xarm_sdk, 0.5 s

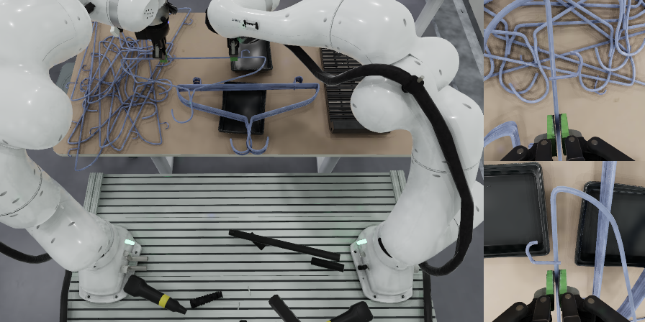R 545 36 118, 0 0 -100, -100 -2 0, 4. L 540 255 118, 4 5 -100, 100 2 4, 5. Camera -192 7 945, 42 0 -91, 0 -100 0
right.set_servo_cartesian([545.2, 36.2, 118.3, -179.8, -0.2, -88.9])
right.set_gripper_position(40)
left.set_servo_cartesian([540.3, 254.9, 118.0, 177.5, -2.7, 91.3])
left.set_gripper_position(50)

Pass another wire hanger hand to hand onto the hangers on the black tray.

right.set_gripper_position(0)
left.set_servo_cartesian([521.5, 252.9, 153.8, 177.4, -2.6, 91.3])
left.set_gripper_position(203)
